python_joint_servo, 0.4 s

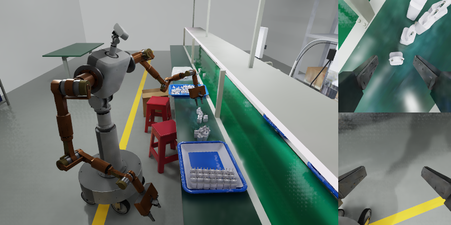R joints 115 -88 -68 -78 11 51 -7, 605 -443 -189, 49 -2 -87, -1 -100 1, 84. L joints 46 59 -86 -101 -44 94 7, 668 500 103, 29 -23 -93, -60 -80 0, 52. Base. Head 48 45. Camera 919 -1168 857, -27 85 -45, 95 31 0
right.servo_j([2.003, -1.539, -1.195, -1.358, 0.190, 0.891, -0.124])
right.gripper.move(0.084)
left.servo_j([0.803, 1.032, -1.507, -1.764, -0.773, 1.632, 0.122])
left.gripper.move(0.052)
base.move(0.000, 0.000, 0.000)
head.move(0.837, 0.786)

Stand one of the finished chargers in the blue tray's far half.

left.servo_j([0.862, 1.105, -1.487, -1.704, -0.671, 1.522, 0.104])
head.move(0.834, 0.784)
